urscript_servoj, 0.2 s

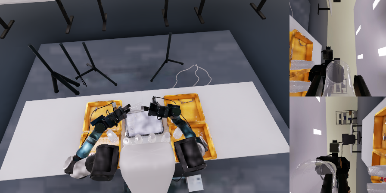R joints -31 -29 13 -103 -117 48 -78, 369 2 330, 24 97 9, -3 10 -99, 8. L joints -12 52 -6 -128 115 22 66, 363 100 363, 56 -83 0, 0 0 100, 48. Camera -145 6 1334, 52 -2 -85, -9 -100 -2
servoj([-0.5423, -0.5128, 0.2216, -1.7988, -2.0422, 0.8442, -1.3530]) # right
rq_move(213) # right
servoj([-0.2125, 0.9115, -0.0996, -2.2305, 2.0006, 0.3809, 1.1451]) # left
rq_move(3) # left

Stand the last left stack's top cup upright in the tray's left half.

servoj([-0.5388, -0.5195, 0.2104, -1.7950, -2.0526, 0.8541, -1.3573]) # right
rq_move(226) # right
rq_move(0) # left
